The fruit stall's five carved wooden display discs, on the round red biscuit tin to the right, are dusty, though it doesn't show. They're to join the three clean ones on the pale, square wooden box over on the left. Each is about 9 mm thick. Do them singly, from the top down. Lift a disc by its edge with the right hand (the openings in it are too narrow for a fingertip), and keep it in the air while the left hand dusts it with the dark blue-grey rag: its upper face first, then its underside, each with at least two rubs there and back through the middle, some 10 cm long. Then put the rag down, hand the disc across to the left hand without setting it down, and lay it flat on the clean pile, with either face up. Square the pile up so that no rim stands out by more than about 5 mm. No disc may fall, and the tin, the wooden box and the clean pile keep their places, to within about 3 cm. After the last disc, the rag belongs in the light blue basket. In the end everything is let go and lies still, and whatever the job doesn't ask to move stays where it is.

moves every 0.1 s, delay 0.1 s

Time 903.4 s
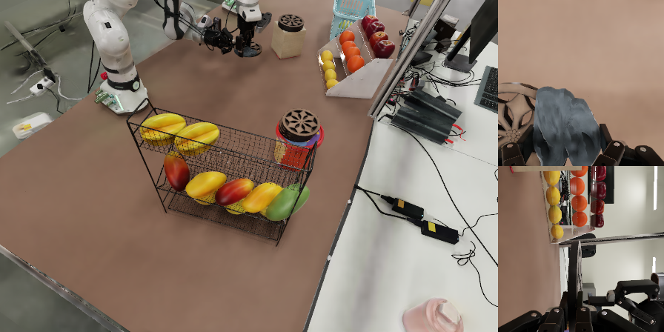C554 R499682557591501459501400500011e430579527 L505679536500600500458500409075e516583652

L500497500
L500497500
L500497500
L500497500
L500498500
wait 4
L500514503
L501529505
L501534506
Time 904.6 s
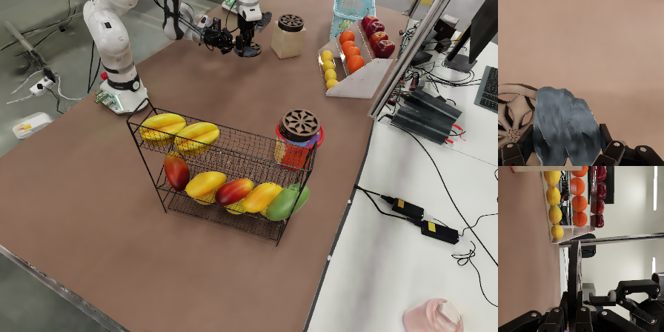C554 R499683557591501459501400500011e430579527 L505679536500600500458500409075e516583653

L507530518
L514521530
L519512542
R501496500 L524508553
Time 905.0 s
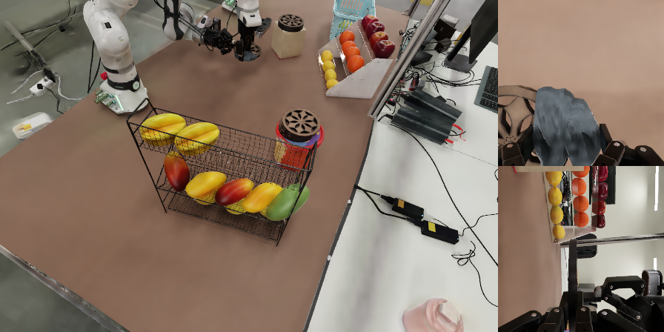C554 R499683557591502459502400500011e430579527 L507685539500600499459499409075e517580654

R501495500 L525507561
R501495500 L523507564
R501495500 L520507566
R501496500 L517507566502502502490
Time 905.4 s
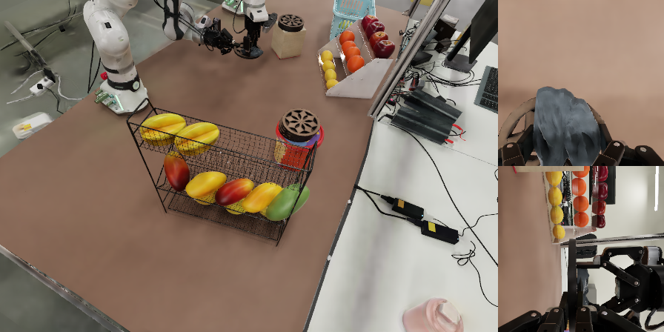C554 R499683557591502459502400500011e430579527 L515685551502600499460500408075e520572662

R501496500 L516507566502502503490
R500497500 L511507557501502503490
R500497500 L499507529501502502490
R500498500 L487508503501502502490
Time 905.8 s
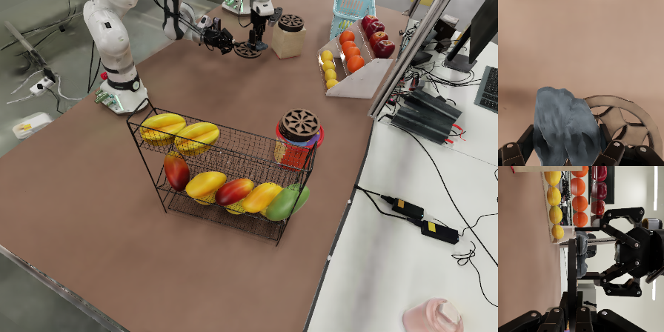C554 R499682557591501459501400500011e430579527 L521684563502600499460500408075e520565669

L477509482501502502490
L472510468501502502490
L471511458502501502490
L473513453503501502490
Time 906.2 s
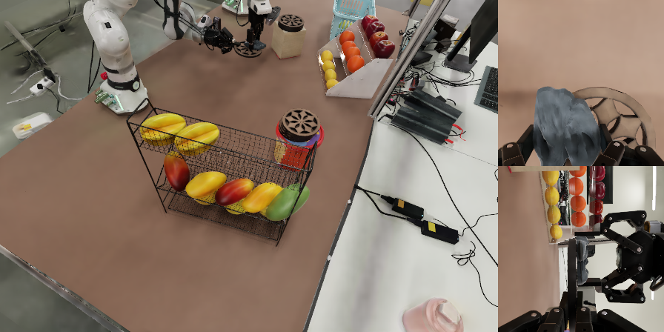C554 R499682557591500458501400501011e430579527 L516683558502600499458500409075e519567667

R500502503 L472513447
R501502504 L472513445
R501502504 L475514446
R501502504 L483515456
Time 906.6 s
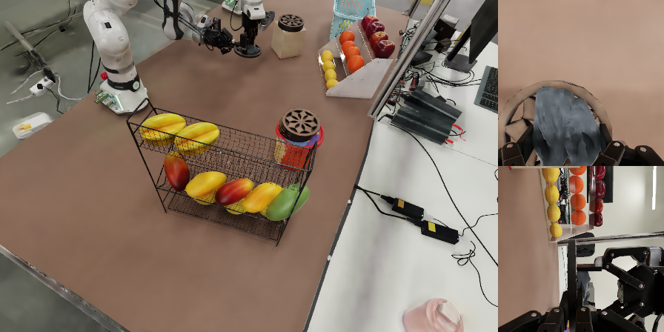C554 R499682557591500458501400501011e430578527 L507683545500600499458499409075e518574659

R501502503 L497515483
R500501503 L510514509
R501500502 L519513529
L524512543
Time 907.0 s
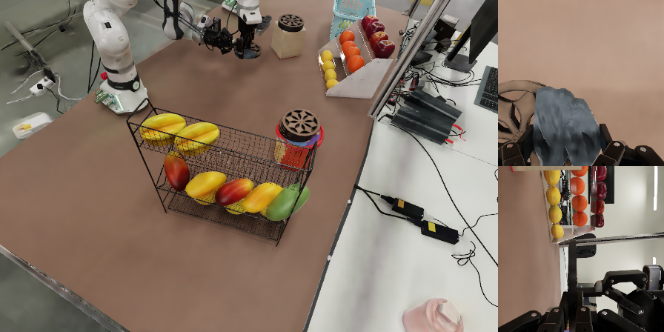C554 R499682558591501459502400500011e430578527 L506684541500600499458499409075e518578656

L526511553
R499499498 L526511560
R499499497 L523510564
R499499497 L520510566
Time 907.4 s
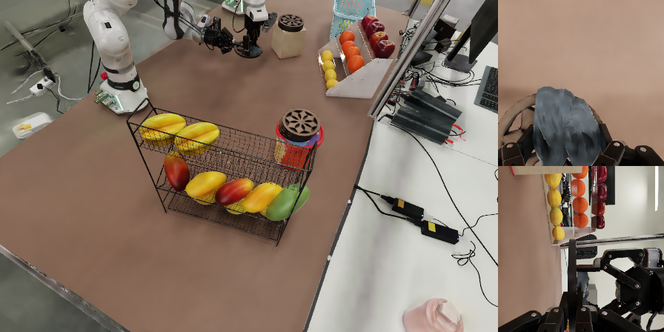C554 R499682558591502459502400500011e430578527 L515684551502600499460500408075e520572662

R499499497 L518509567
R499499497 L512509558
R499499497 L499509531
R499500497 L487510504
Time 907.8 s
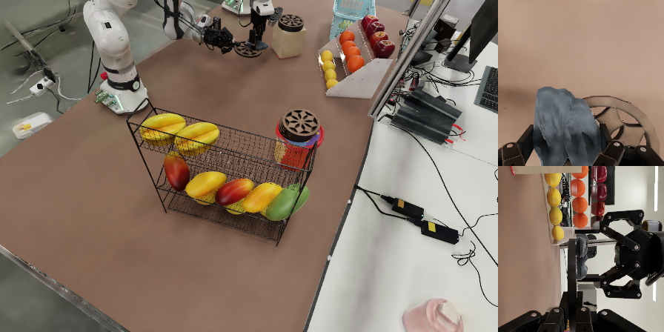C554 R499682558591501459501400500011e430578527 L521684563502600499460500408075e520565669

R499500498 L477510482501502502490
R499501498 L472512468
R499502500 L470513458
R499503501 L472514454
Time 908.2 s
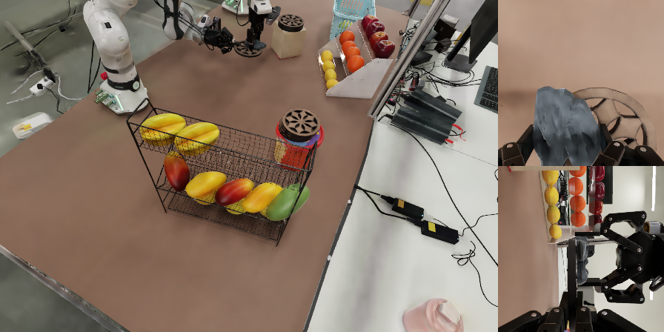C554 R499682557591500458501400502011e430578527 L515683557501600498459499409075e519567667

R500502504 L473514449
R500502504 L475514448
R501502504 L478515448
R501502504 L484515456
